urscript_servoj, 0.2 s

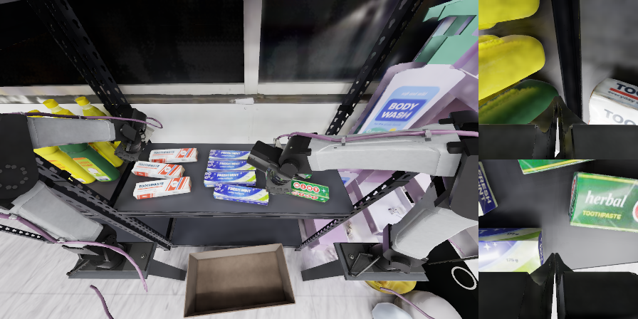R joints 62 105 75 -51 21 68, 197 -104 54, 39 -5 -92, -14 -99 -1, 0. L joints -3 97 58 -28 -34 17, 338 484 64, 36 54 -76, -9 -79 -61, 0. Camera -80 11 568, 63 2 -77, 1 -100 -2
servoj([1.0744, 1.8341, 1.3060, -0.8938, 0.3750, 1.1899]) # right
rq_move(255) # right
servoj([-0.0605, 1.6880, 1.0119, -0.4812, -0.5957, 0.2910]) # left
rq_move(255) # left

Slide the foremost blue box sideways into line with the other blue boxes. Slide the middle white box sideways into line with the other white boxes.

servoj([1.0717, 1.9201, 1.3023, -0.8451, 0.3367, 1.1926]) # right
servoj([-0.0615, 1.7290, 1.0053, -0.4863, -0.5079, 0.2433]) # left
